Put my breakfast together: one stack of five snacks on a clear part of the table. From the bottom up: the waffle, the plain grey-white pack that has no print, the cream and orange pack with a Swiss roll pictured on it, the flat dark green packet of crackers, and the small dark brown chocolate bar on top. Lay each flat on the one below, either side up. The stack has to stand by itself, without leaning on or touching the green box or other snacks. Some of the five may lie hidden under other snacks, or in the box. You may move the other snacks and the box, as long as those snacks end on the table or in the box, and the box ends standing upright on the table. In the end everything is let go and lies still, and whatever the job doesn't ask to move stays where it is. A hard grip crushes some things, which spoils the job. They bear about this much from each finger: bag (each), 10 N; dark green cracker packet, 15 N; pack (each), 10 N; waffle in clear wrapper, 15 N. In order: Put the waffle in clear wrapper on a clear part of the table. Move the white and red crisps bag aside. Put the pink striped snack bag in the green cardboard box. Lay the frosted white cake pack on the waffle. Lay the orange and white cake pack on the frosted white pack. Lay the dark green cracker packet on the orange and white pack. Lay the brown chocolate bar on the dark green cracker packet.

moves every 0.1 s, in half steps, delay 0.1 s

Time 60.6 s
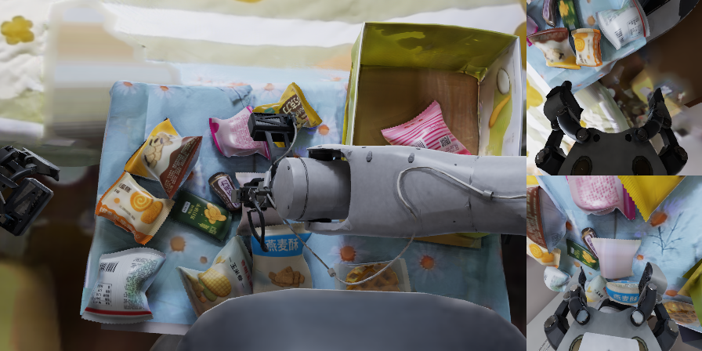C581 R492753283471595509596529503098e574647263 L411723274539588474444500417120e378607241

R496524502
R496526500502500500500
R498516498
R498512498
R498512500
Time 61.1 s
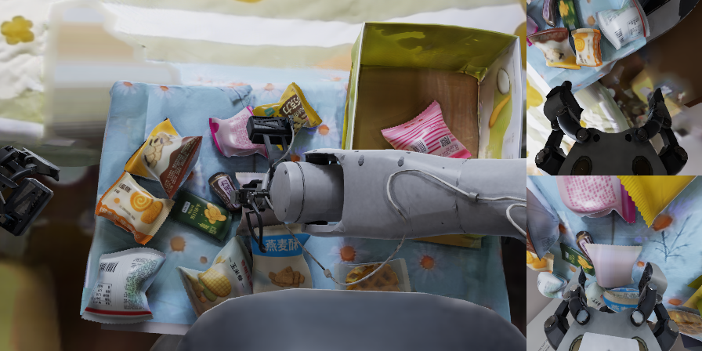C581 R491757284471595510596529504098e571650263 L411723274539588474444500417120e378607241

R496516500
R496516500
R498516500
R498512498
R500506498
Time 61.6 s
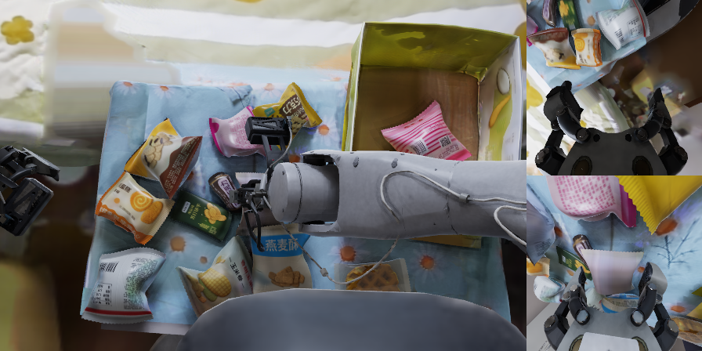C581 R490761284471595511596529504098e570652263 L411723274539588474444500417120e378607241

hold
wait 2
R500500498500500500495
R500500498500500500495
R500500500500500500494
R500500500500500500494
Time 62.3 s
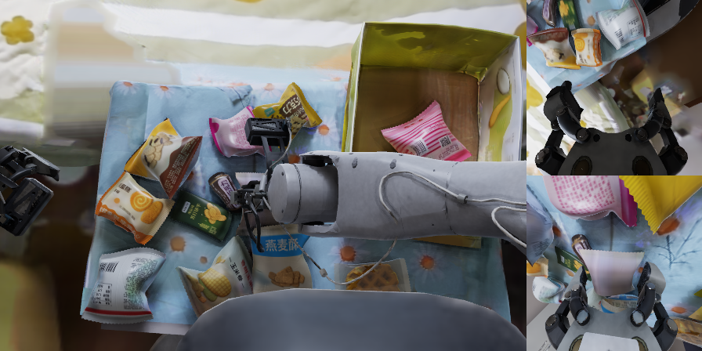C581 R490761284471595511596529504093e570652263 L411723274539588474444500417120e378607241

R500500500500500500494
R500500500500500500494
R500500500500500500494
R500500500500500500494
R500500500500500500494
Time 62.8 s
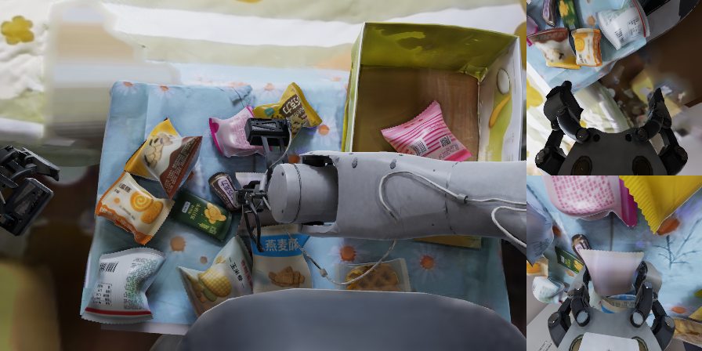C581 R490761284471595511596529504083e570652263 L411723274539588474444500417120e378607241

R500500500500500500494
R500500500500500500494
R500500500500500500494
R500500500500500500494
R500500500500500500494
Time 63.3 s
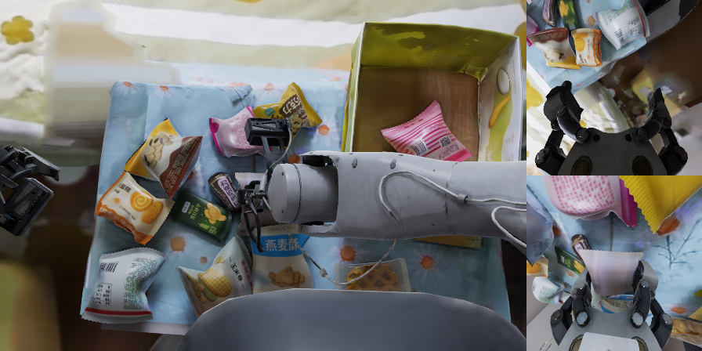C581 R490761284471595511596529504074e570652263 L411723274539588474444500417120e378607241

R500500500500500500494
R500500500500500500494
R500500500500500500494
R500500500500500500494
R500500500500500500494
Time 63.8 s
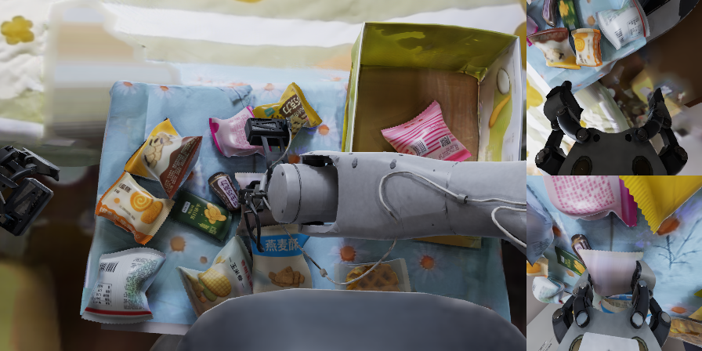C581 R490761284471595511596529504067e570652263 L411723274539588474444500417120e378607241

R500500500500500500495
R500500500500500500507
hold
hold
R501496506
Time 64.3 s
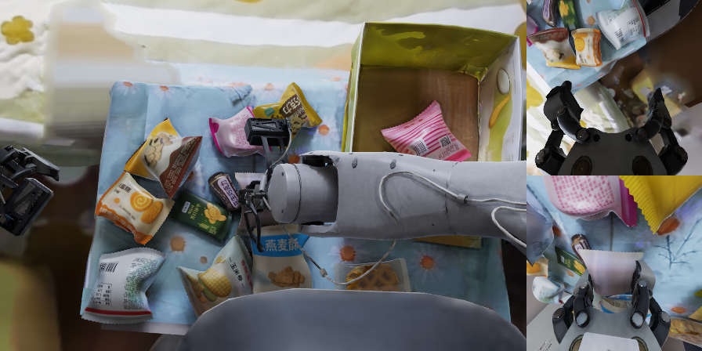C581 R490761284471595511596529504066e570652263 L411723274539588474444500417120e378607241

R501490512
R502482522
R501476530
R503460526
R504448518
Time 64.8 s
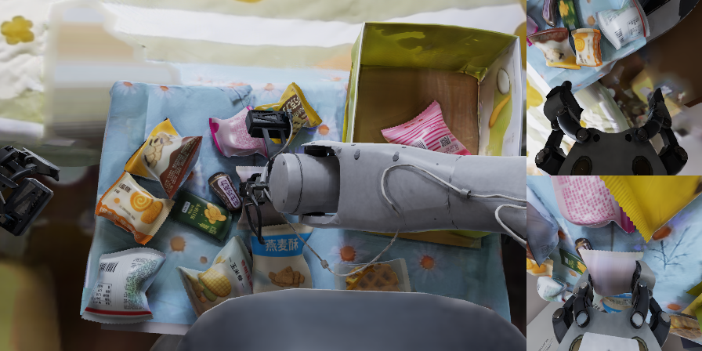C581 R491758287471595510596529504066e570650264 L411723274539588474444500417120e378607241

R503464510
R503484508
R502496502
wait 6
R500474500500496498500
R500450500500492498500
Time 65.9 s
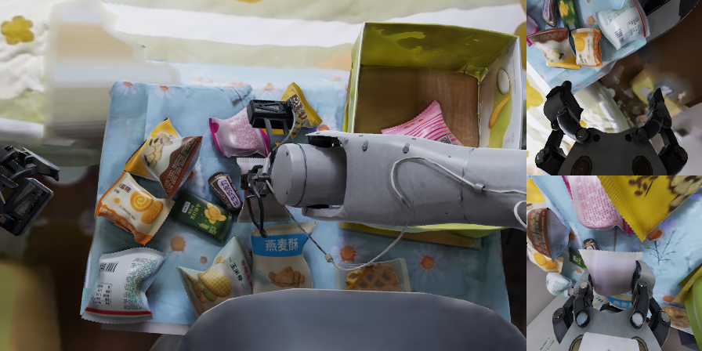C581 R492752288471595510596529504066e572644264 L411723274539588474444500417120e378607241

R496414504506482495500
R500392504507472491500
R506386499509464491500
R515392492509462491500
R535418470507462489500
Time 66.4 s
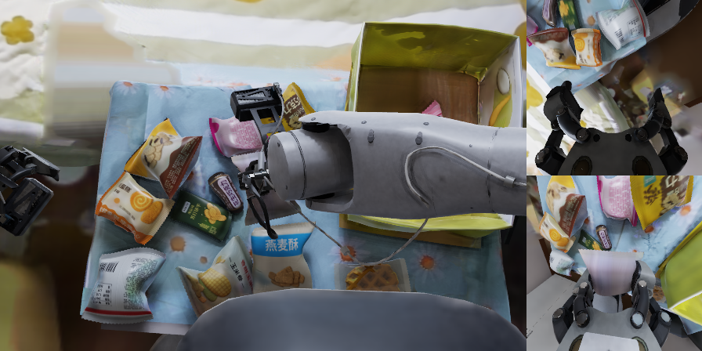C581 R492730287475597507594522526066e573627264 L411723274539588474444500417120e378607241

R550436459507462489500
R557466450505468491500
R557484452505474493500e542470477
R557494448501478494500e544482479
R533496466500488496500
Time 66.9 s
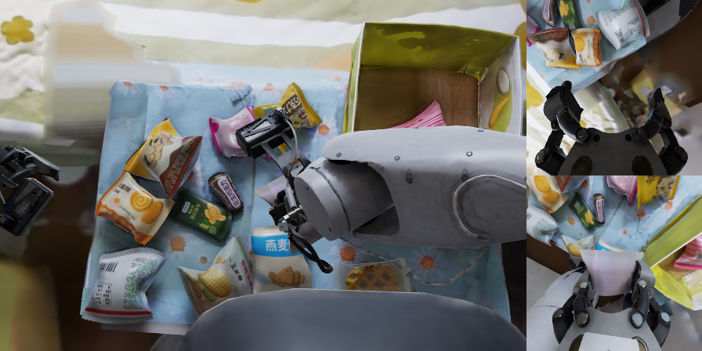C581 R504719275481598505584514553066e580611260 L411723274539588474444500417120e378607241

R533498468502486496500
R546500459502480496500
R557502446499478494500
R537500468500488496500
R535500466500486496500e527494485
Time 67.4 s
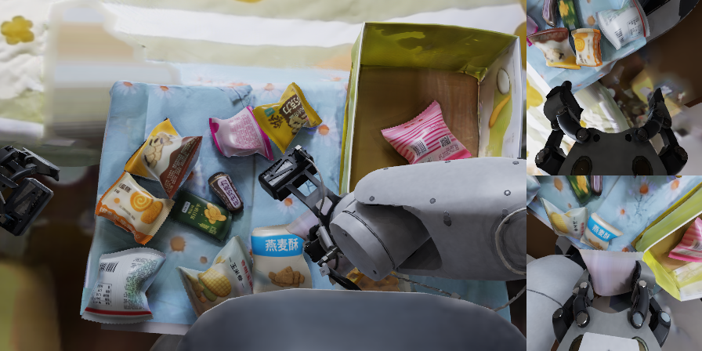C581 R514719265484599503576510565066e586607255 L411723274539588474444500417120e378607241

R544502457502480496500e532492479
R552504444500478496500
R535502466500488498500
R533512468500484496500
R540526462501474494500
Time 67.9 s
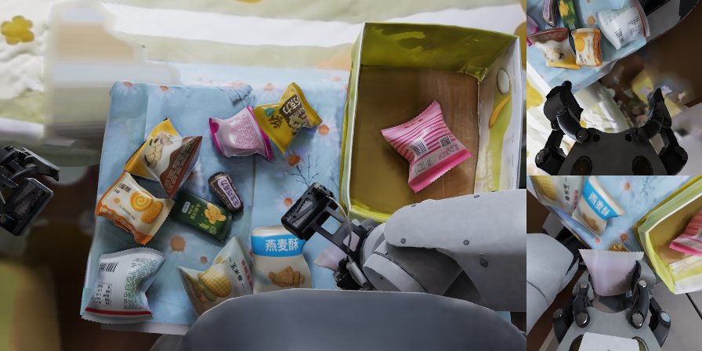C581 R524720256487599502565507576066e591605251 L411723274539588474444500417120e378607241

R542528457499476494500
R533544466497476494500
R524560475499472494500
R522562476497474494500e477540531
R512566481497478494500e475550533
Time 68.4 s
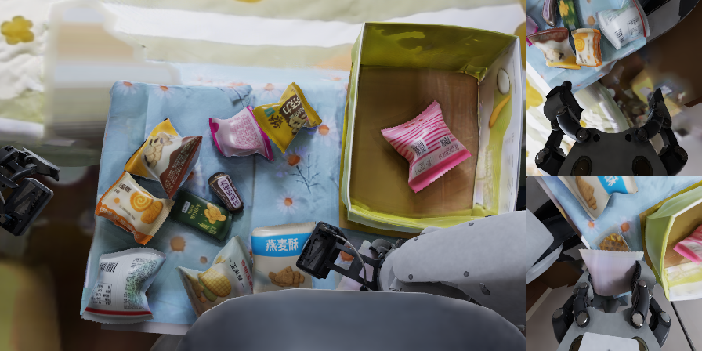C581 R532730249491600501546503589066e588607254 L411723274539588474444500417120e378607241

R505572489497480494500
R501572492497480494500
R501550492496484496500
R501540492498490498500
R500538498500494498500
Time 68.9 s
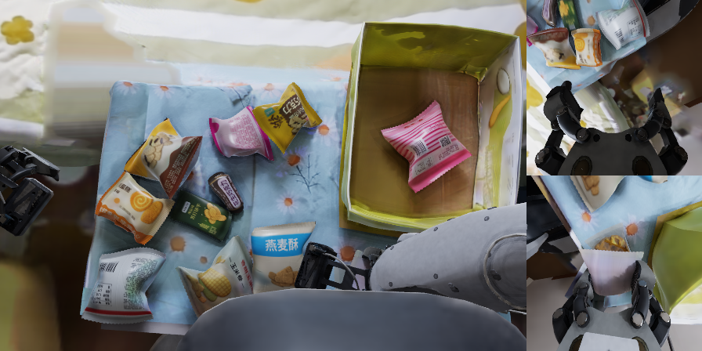C581 R533744247495600498532503595066e581617261 L411723274539588474444500417120e378607241

R502538496498494498500e495538509
R500532496e499532506
R499522494
R500516496
R500516498
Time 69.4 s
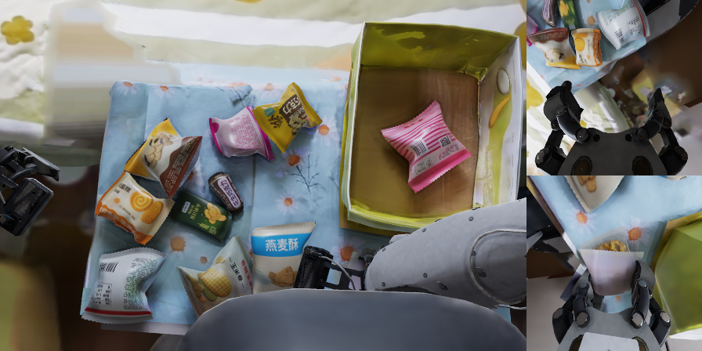C581 R533751247496600498529503596066e580623262 L411723274539588474444500417120e378607241

R500518498
R500518498
R500518498
R500514498
R500508498
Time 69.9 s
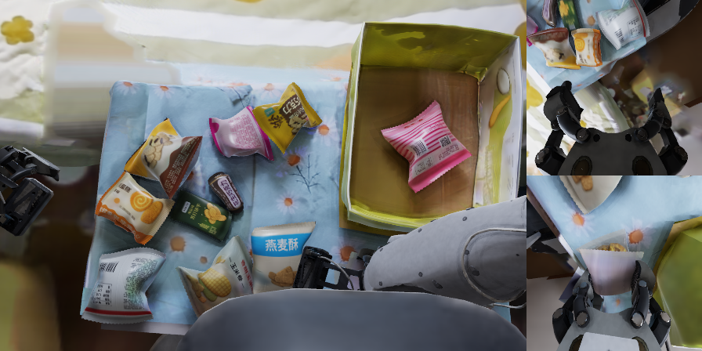C581 R533755247496600498529504596066e579626263 L411723274539588474444500417120e378607241

hold
hold
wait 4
R500500500500498500520 L516512502506500503495
R500500500500498500520 L535526504515500506495
R500480500500500500514 L555534502519500508494
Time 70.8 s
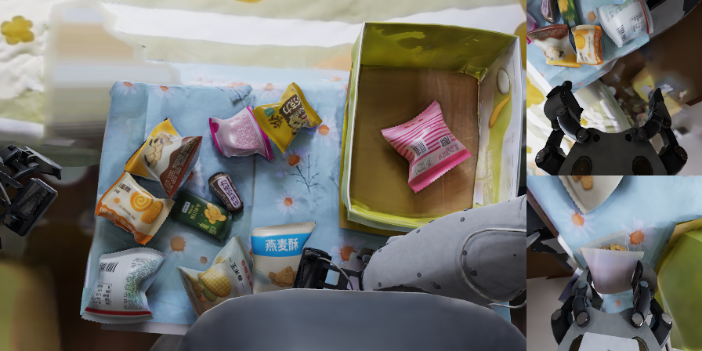C581 R533755246496600498529504596078e579626263 L412725275536590477444502417118e378607241

R500462500 L563540503519498510494
R498458502 L558534500517500508494
R498446504503498506500 L554532498515500506500
R500430502503498510500 L552534500517500508500
R500422504503500512500 L554536500517500508500
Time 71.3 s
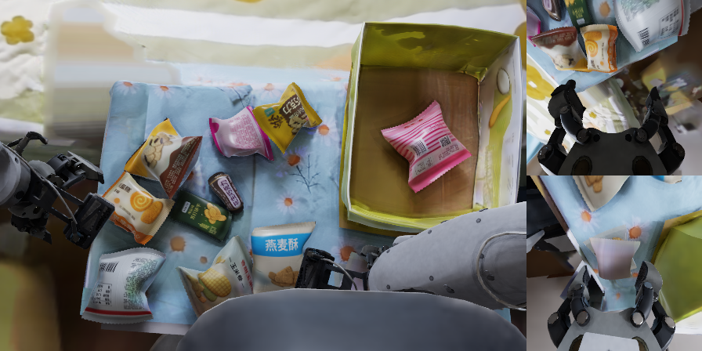C581 R533746246494600498528504596085e582619261 L425734277528596494445511417110e378611243

R501450506503500506500e541466472 L538522494509500505500
R507452513505500510500e556468460 L532528495506502503500
R512440517506500517500 L535540504511500505500
R518428522508502521500 L540550498511500507500
R532442537508502521500 L525532493504502504500
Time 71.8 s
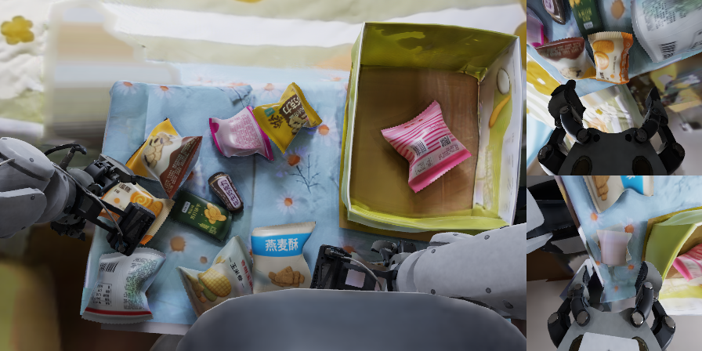C581 R534731248483598501526504596085e595608250 L434742279522597506445518419110e382615250

R543456548508502521500 L511512491
R552464555510504519500
R552474557508504519500
R554486559508504517500e551512434
R559492562508504515500e546520445
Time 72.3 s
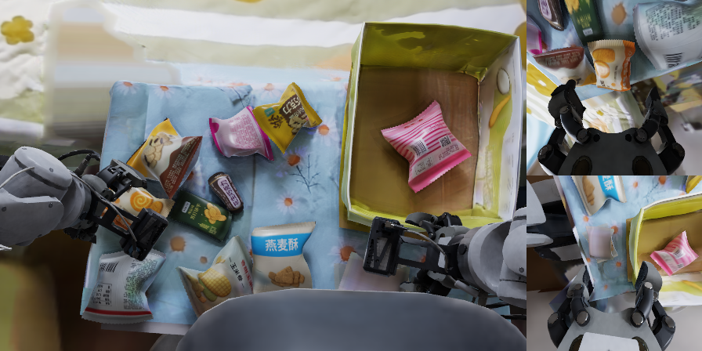C581 R545722258465594506524503597085e610601231 L436745278521597507444518419110e384617253

R534494539503504510500
R536496538505504510500
R541494544505500514500
R558496556506502515500
R536496536505502510500
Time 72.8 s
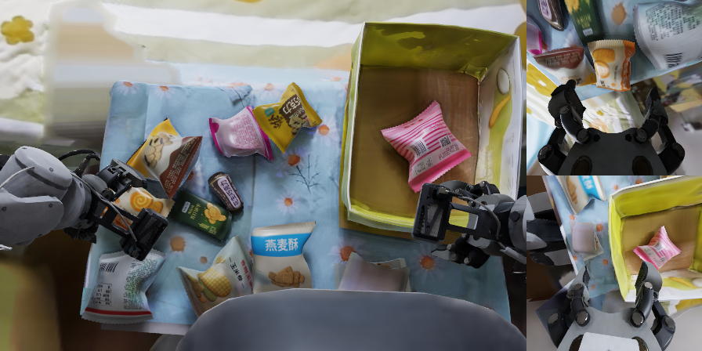C581 R555721269454588510524502597085e617605223 L436745278521597507444518419110e384617253

R538498536505502508500
R541494544505500514500
R554498553505502514500
R536500534503502510500
R529500527503502506500
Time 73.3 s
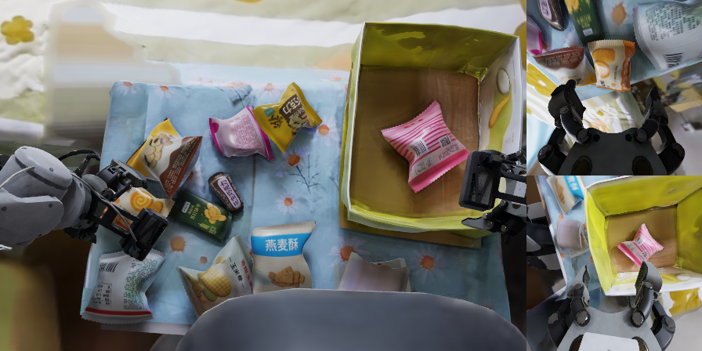C581 R565720279446583513525501597085e620610221 L436745278521597507444518419110e384617253

R525498526503500508500
R527498525503500508500e508522499
R522500520e506520499
R516500516500500504500
R511500513501500506500
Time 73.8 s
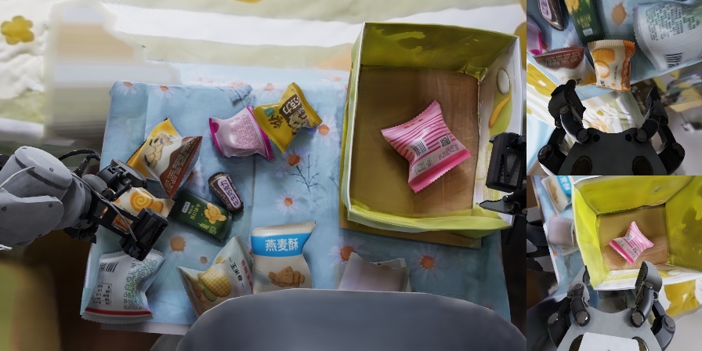C581 R571719285441579515525500597085e621614221 L436745278521597507444518419110e384617253

R511500511
R511500509500500502500
R509498509502500502500
R509500509502500504500
R507500505e493494513
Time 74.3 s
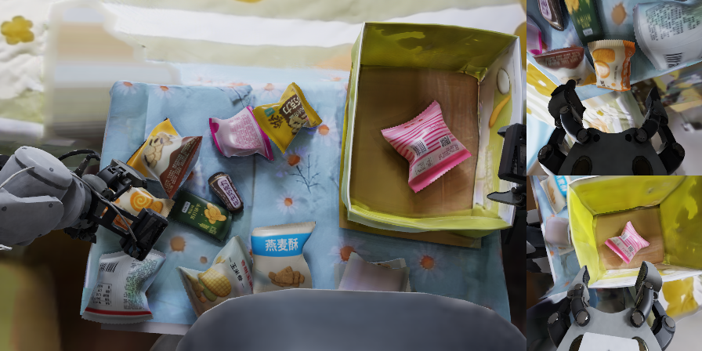C581 R574719288439577516525500597086e621615222 L436745278521597507444518419110e384617253

R504502502e491492513
hold
hold
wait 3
L502512502496498504492
L506524503491498507492
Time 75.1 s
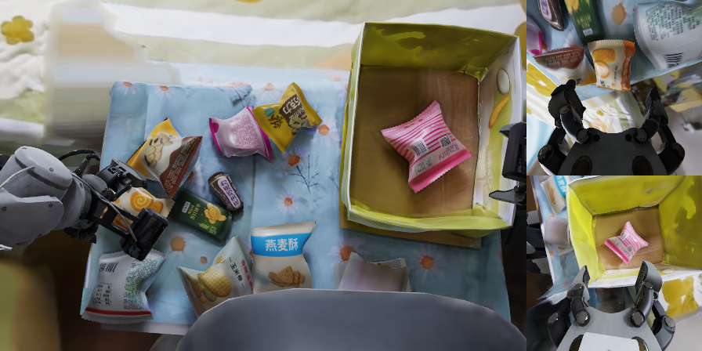C581 R575719288438577516525500597086e621614223 L436745278521598506444517419109e385618254

L508538503489500509494
L508544503491500509500
L504532502494500505500
L502526500
L502526500
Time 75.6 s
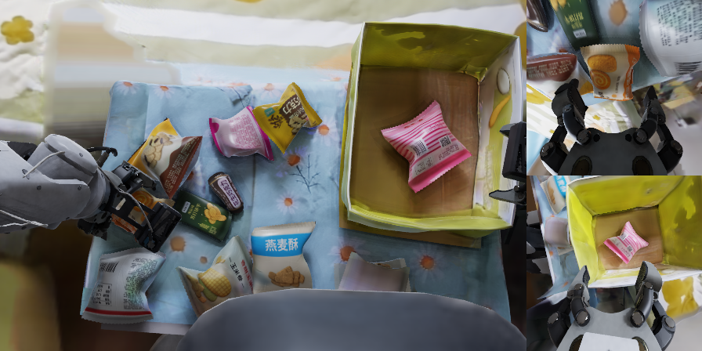C581 R575719288438577516525500597086e621614223 L438753279515599500444508418103e392623261

L504526500498500502500
L502516500
L502512500
L500514500
L502514502
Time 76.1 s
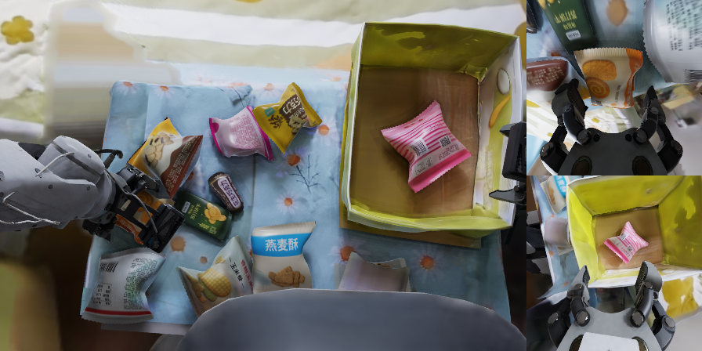C581 R575719288438577516525500597086e621614223 L438758279514599499443507418103e395626263

L502514500
L502514500e498516498
L502512500
L500508500
hold
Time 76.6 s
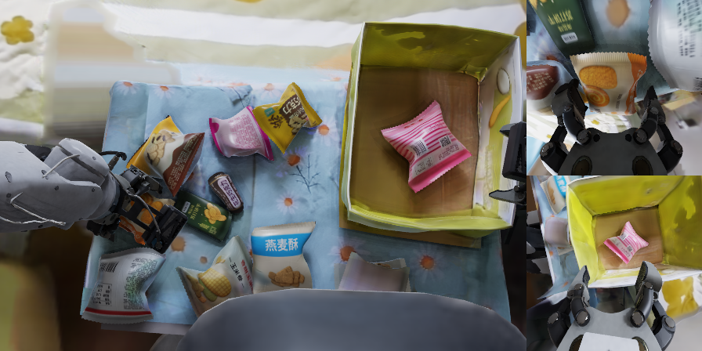C581 R575719288438577516525500597086e621614223 L439761279514599498443507418103e395629264

hold
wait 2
L498500502500500500495
L500500502500500500495
L500500500500500500494
L500498500500500500494
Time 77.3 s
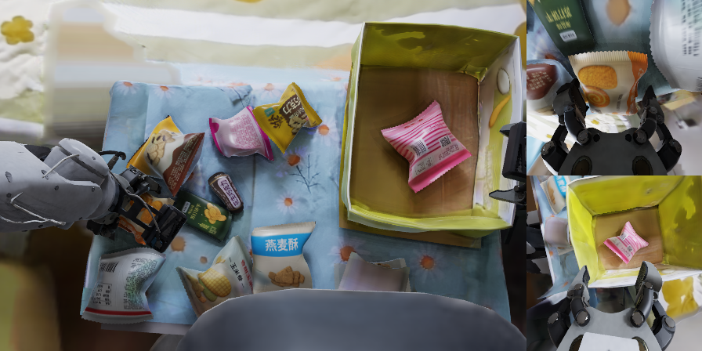C581 R575719288438577516525500597086e621614223 L439762279514599499444507418098e395629264

L500500500500500500494
L500500498500500500494
L500500498500500500494
L500500500500500500494
L500500500500500500494
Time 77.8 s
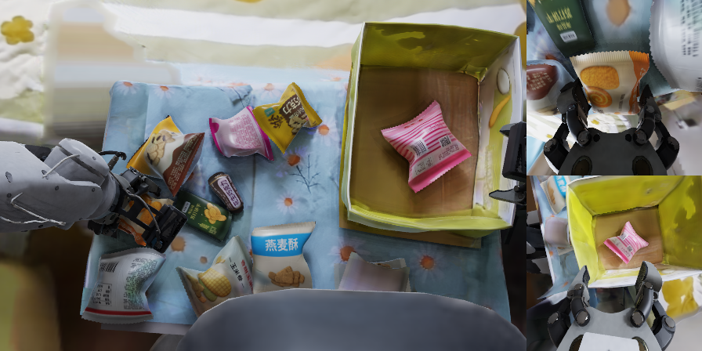C581 R575719288438577516525500597086e621614223 L439762279514599499443507418089e395629264

L500500500500500500494
L500500500500500500494
L500500500500500500494
L500500500500500500494
L500500500500500500494
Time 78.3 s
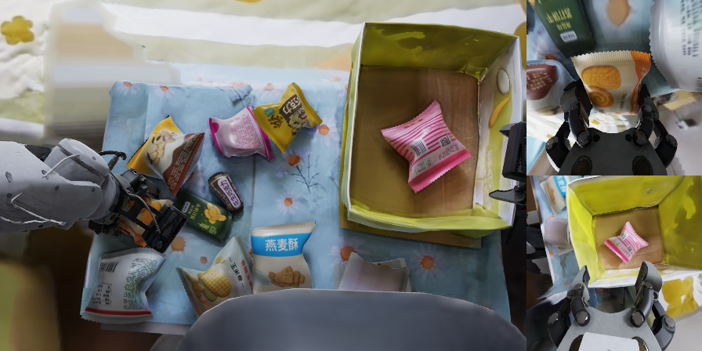C581 R575719288438577516525500597086e621614223 L439762279514599499443507418082e395629264

L500500500500500500494
L500500500500500500494
L500500500500500500494
L500500500500500500495
L500500500500500500507
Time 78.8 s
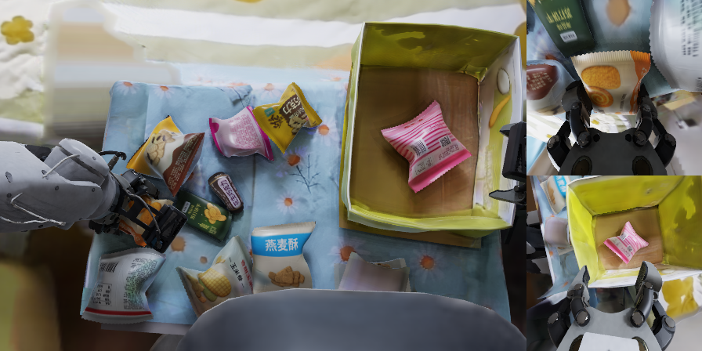C581 R575719288438577516525500597086e621614223 L439762279514599499443507418078e395629264

L498492500
L498486498
L496476498
L496470496
L494462499
